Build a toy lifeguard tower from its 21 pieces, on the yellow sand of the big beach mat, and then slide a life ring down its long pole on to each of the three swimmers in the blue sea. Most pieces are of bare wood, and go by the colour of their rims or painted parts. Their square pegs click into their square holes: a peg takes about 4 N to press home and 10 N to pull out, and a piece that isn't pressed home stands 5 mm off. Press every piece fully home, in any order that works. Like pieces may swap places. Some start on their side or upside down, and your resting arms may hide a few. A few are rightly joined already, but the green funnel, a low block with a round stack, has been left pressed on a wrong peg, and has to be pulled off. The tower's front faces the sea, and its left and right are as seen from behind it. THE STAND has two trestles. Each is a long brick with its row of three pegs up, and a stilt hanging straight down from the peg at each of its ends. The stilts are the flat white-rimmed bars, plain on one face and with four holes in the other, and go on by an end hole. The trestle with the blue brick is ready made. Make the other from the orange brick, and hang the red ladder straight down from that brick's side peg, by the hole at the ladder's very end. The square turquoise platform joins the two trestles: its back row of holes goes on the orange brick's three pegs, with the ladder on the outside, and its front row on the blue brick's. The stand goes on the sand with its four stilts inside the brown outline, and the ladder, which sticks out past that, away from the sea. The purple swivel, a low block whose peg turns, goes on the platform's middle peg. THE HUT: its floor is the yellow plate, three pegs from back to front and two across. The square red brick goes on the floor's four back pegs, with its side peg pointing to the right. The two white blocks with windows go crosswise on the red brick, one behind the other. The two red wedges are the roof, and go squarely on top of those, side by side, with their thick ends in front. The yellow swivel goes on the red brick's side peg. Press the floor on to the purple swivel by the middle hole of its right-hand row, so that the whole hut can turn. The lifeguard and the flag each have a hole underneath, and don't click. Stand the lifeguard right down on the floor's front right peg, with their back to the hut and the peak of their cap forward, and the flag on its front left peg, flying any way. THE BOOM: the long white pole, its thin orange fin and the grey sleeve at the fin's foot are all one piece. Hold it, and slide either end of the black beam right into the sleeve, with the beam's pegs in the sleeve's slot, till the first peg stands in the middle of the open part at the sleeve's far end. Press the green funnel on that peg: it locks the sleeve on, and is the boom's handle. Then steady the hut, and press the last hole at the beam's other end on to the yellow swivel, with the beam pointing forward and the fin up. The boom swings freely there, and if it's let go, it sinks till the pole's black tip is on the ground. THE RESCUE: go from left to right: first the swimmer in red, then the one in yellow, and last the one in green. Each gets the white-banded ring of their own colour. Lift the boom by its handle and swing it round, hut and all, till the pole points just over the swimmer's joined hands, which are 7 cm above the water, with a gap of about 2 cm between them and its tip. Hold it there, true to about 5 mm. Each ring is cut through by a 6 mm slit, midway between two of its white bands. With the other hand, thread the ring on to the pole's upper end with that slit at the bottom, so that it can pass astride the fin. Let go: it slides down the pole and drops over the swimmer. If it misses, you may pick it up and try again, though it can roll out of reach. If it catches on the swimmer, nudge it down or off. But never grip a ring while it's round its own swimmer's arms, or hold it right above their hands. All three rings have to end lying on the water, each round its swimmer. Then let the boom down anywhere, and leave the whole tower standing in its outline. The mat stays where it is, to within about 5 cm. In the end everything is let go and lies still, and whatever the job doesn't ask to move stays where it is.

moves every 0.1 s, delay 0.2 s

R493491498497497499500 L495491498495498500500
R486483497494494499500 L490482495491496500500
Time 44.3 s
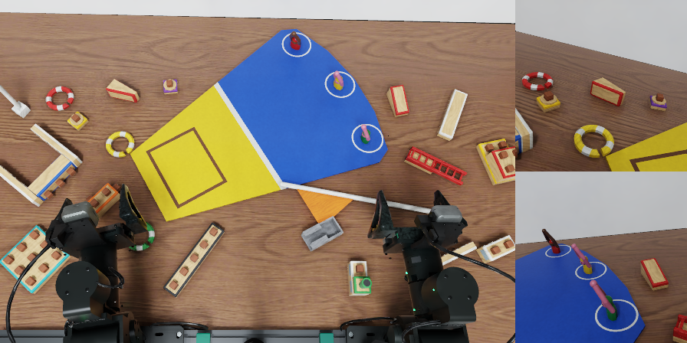C569 R567680311495505600600508505101 L434683312479512597596484522100

R472457494490487497500 L481454492485492499500
R462433492490482496500 L474428490482489499500
R452420492489478494500 L468416491479488498500
R447419493488476493500 L464415493478487498500
R442423495487475491500 L461423496477488496500
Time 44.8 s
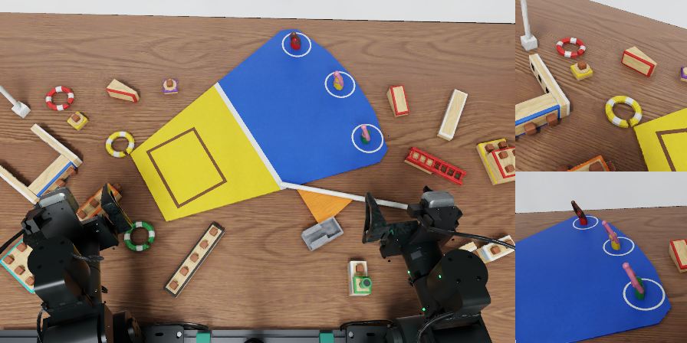C569 R557671309480524595598508518101 L427675308470541586592488537100

R439426495487474490500 L459428498477489494500
R434433493488473488500 L457439498478489492500
R430438492489473488500 L456446499480490491500
R425448486490472487500 L463459498485492492500
R423456481490471486500 L470468498491494495500
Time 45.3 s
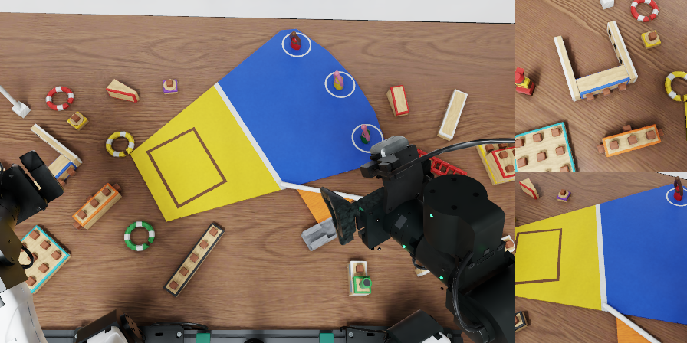C569 R532644305453555570585505553101 L411650303464578552581499558100

R428470475492473486500 L484478498497498498500
R433479473494475487500 L492484501
R455483477498482493500 L498490502
R473485485501489498500 L498492502502501501500
R490489492502494500500 L498493502
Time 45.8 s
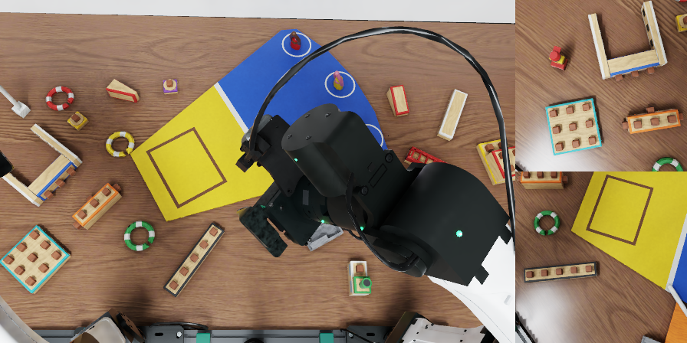C569 R502634297449579535559503580101 L402643302467587537577502564100

R495490495503497502500 L498493502
R496493498502498501500 L498493502
R497495499 L498494502
R497495499 L498494502
R497496499 L498494502
